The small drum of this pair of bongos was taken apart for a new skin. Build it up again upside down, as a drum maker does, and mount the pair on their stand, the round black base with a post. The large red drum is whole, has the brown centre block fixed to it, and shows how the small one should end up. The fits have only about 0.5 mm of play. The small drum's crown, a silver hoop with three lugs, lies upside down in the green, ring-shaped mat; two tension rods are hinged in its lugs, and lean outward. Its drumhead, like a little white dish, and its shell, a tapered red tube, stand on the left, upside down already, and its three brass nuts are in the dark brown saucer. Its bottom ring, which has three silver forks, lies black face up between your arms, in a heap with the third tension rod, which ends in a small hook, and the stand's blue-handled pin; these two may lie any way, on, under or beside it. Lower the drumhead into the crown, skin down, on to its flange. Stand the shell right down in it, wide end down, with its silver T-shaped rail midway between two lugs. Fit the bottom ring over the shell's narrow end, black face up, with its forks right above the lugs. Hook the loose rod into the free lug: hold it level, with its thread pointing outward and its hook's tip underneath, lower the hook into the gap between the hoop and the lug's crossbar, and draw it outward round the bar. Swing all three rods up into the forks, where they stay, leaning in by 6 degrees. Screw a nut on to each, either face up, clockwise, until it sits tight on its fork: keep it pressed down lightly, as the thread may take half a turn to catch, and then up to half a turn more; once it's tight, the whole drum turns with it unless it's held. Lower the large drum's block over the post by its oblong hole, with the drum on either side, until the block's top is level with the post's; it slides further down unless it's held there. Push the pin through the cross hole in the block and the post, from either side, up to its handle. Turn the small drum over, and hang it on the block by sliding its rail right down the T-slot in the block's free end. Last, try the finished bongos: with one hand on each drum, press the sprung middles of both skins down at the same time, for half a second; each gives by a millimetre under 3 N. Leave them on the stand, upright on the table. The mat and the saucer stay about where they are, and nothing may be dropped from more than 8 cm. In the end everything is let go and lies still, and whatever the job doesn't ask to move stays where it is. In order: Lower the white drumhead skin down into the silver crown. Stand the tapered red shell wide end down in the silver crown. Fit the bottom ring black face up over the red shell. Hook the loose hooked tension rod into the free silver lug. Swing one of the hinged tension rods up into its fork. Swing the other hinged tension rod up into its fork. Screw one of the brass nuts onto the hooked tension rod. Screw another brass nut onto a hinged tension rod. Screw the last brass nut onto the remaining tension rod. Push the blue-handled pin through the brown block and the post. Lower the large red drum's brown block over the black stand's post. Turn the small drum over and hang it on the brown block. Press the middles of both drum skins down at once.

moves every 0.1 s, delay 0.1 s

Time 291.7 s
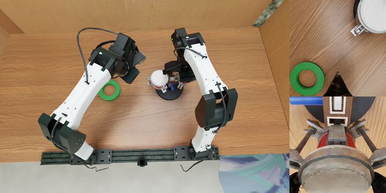C571 R550684339524597502495499600074 L485669332523594527575501434000

R501500498
R501500498
hold
hold
